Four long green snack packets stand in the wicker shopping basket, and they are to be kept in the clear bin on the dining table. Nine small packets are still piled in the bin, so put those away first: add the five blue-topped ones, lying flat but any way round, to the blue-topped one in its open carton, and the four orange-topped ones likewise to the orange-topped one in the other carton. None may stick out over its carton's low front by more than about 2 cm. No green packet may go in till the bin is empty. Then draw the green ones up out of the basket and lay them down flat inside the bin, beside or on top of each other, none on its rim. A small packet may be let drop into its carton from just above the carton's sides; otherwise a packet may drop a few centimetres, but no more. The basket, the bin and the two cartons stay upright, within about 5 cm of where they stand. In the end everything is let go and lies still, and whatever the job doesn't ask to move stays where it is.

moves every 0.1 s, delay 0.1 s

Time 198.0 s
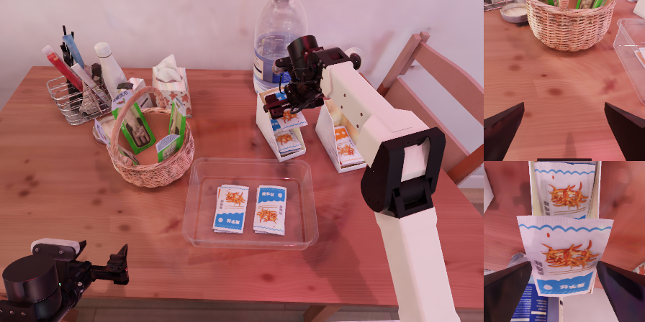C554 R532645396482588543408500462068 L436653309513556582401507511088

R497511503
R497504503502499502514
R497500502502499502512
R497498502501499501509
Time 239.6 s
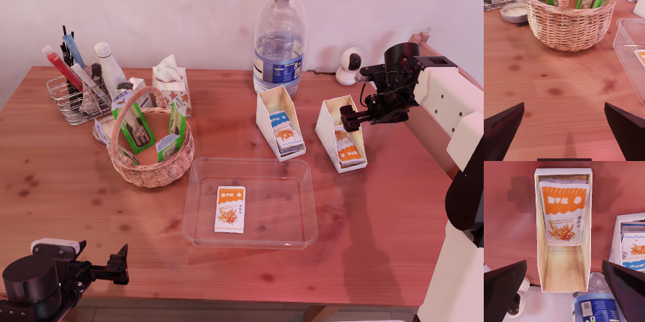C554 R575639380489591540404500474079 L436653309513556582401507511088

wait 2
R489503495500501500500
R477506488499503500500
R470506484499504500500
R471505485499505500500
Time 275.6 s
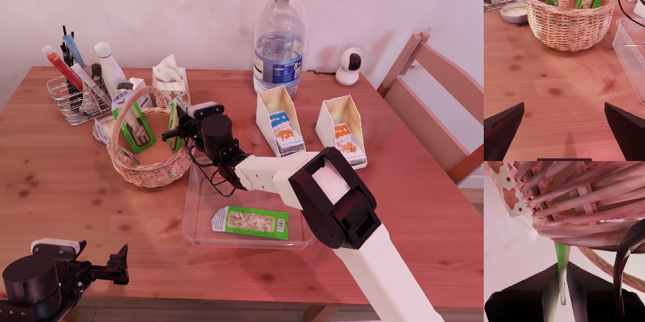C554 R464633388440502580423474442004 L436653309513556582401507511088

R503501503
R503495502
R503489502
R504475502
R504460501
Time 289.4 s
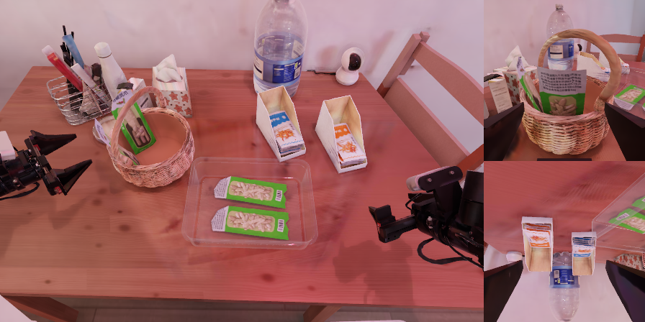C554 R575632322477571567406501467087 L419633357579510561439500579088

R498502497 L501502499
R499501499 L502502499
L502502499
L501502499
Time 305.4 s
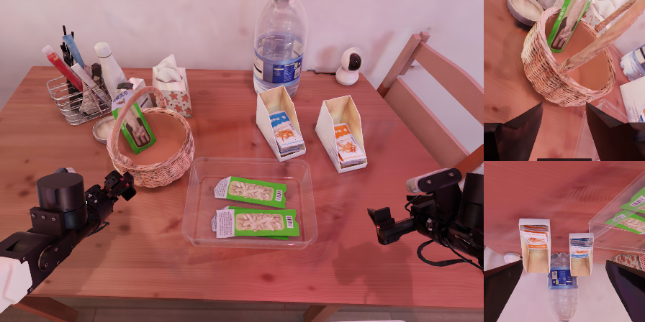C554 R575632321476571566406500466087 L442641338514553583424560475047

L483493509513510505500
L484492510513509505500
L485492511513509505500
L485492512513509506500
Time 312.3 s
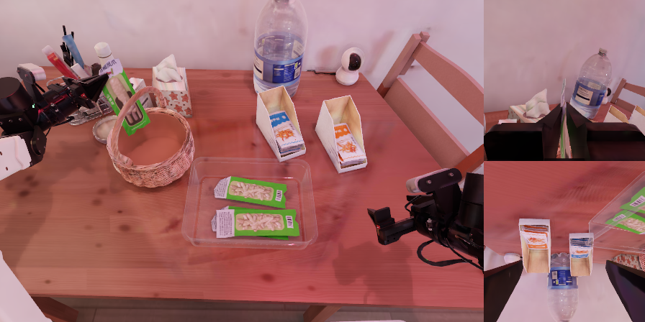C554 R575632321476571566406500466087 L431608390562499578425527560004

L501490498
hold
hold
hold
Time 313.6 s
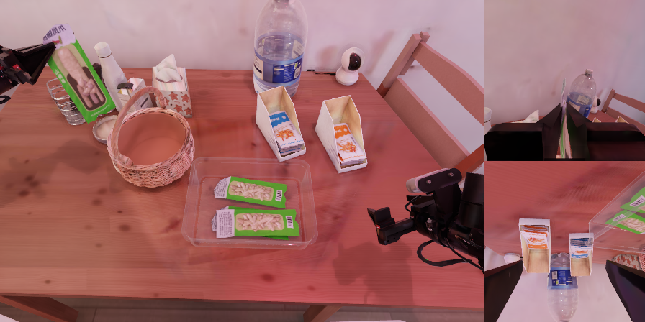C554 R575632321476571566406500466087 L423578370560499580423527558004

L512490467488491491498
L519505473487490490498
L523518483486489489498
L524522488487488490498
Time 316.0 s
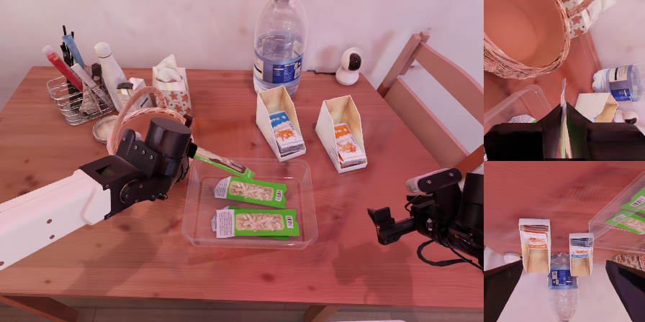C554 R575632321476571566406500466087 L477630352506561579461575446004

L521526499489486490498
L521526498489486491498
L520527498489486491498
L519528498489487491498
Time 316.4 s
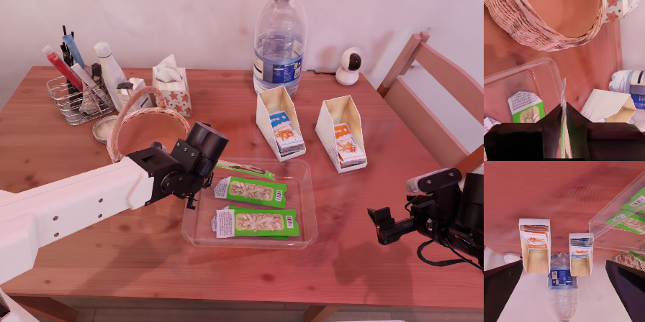C554 R575632321476571566406500466087 L487641352502572570478568430004

L518530498489487491498
L518532498489488491498
L513531498493492494498
L508529498497496497498
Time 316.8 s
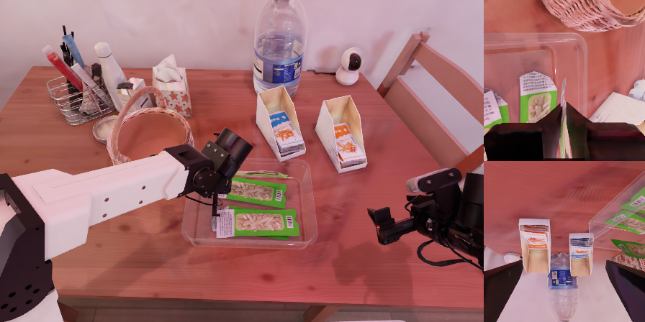C554 R575632321476571566406500466087 L494653351500580560495560420004

L504522500
L502517500
L500510501
L500507501
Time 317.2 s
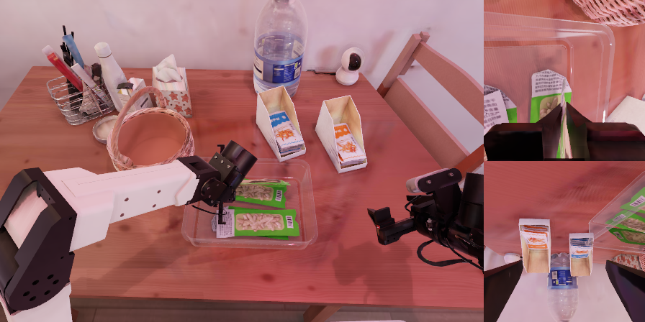C554 R575632321476571566406500466087 L495661351500581559497559419004

L500504501500499500522
L499502500500499500522
L499501500500499500514
L499501500
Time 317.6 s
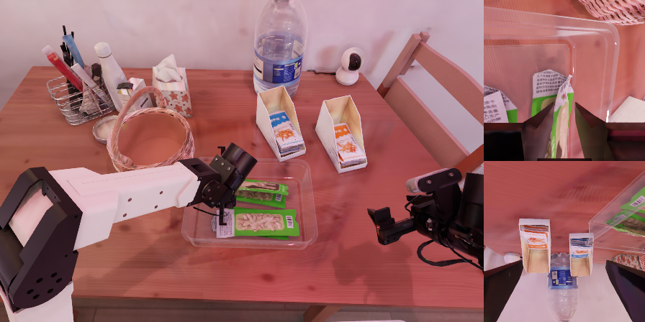C554 R575632321476571566406500466087 L496662351500581559498559419023

L498496492
L498491483
L498476480
L496466481
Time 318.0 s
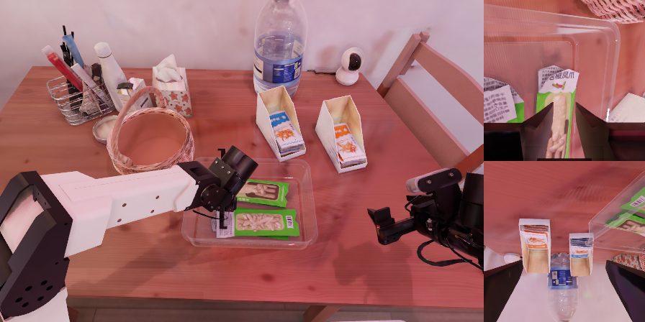C554 R575632321476571566406500466087 L496659347502581559498559419023

L494460484
L494459487
L487464483499499502540
L481469478499499502540
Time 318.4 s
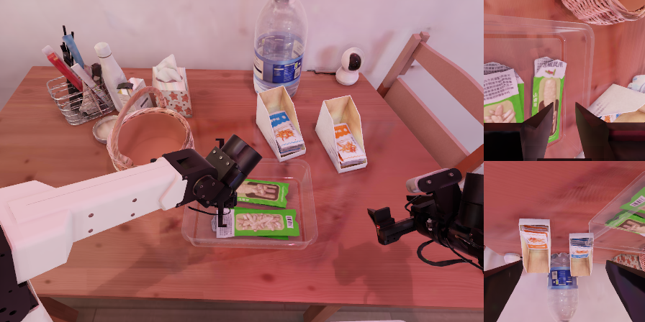C554 R575632321476571566406500466087 L496643342503580560499560420031

L478469476499499502540
L478469475499499502531
L484481484499499502518
L491493493499499502506
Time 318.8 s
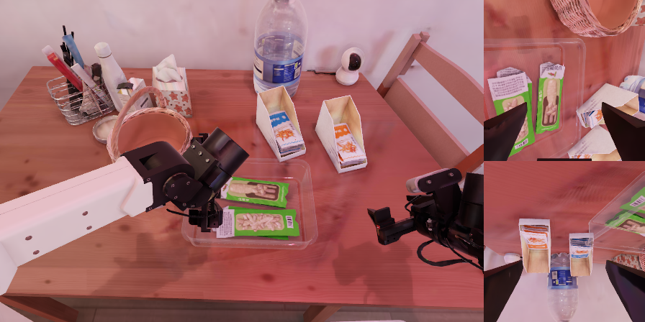C554 R575632321476571566406500466087 L490631333503580559498559420084

L495501498
L496501499
L497501500
L497501500
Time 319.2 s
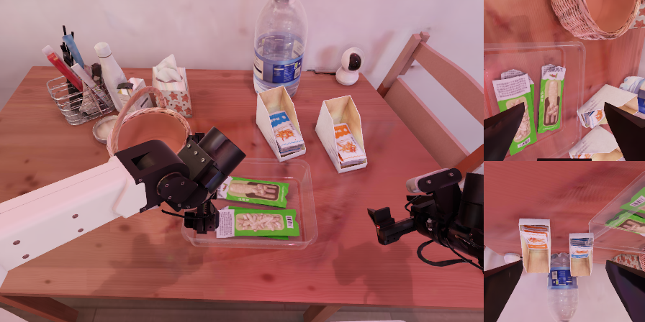C554 R575632321476571566406500466087 L489630332502581559498559419087

L497500500
L497500500
L497500500
L497500500
L497500500
L497500500
L497500500
L498500500
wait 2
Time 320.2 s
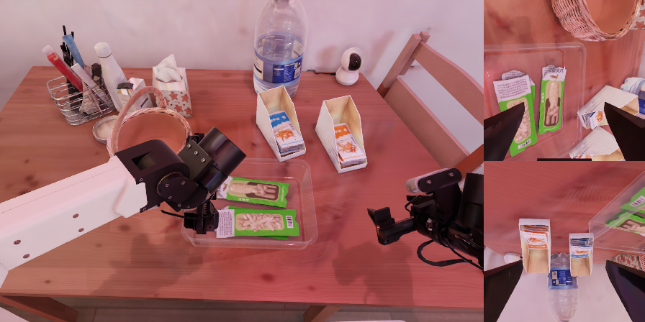C554 R575632321476571566406500466087 L489630332501581559498559419087

hold
hold
hold
hold
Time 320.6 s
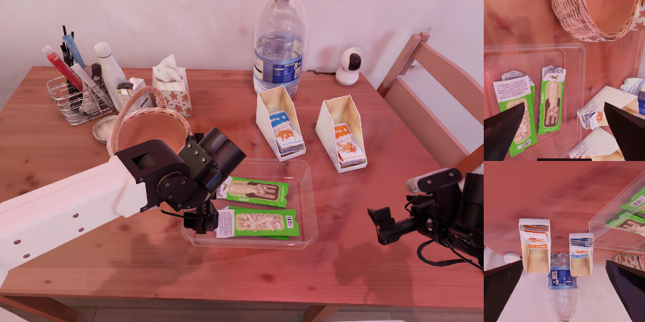C554 R575632321476571566406500466087 L489630332501581559498559419087

hold
hold
hold
hold
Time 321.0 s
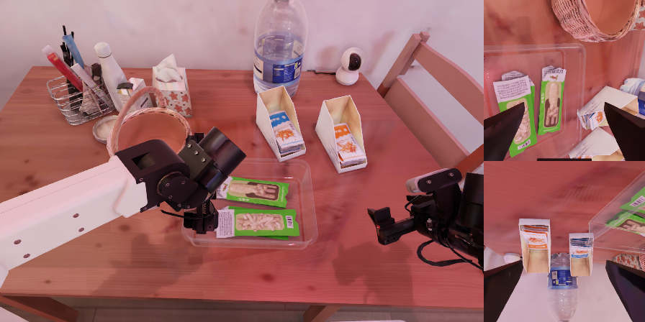C554 R575632321476571566406500466087 L489630332501581559498559419087

hold
hold
hold
hold
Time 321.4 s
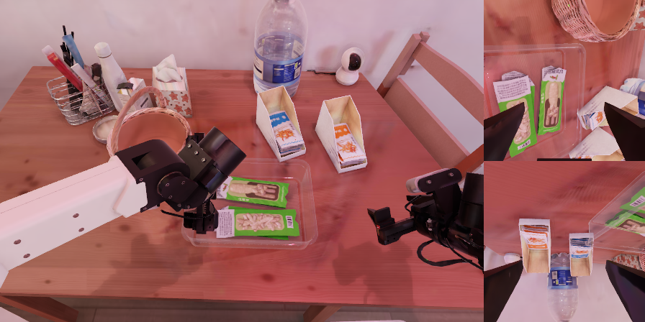C554 R575632321476571566406500466087 L489630332501581559498559419087

done
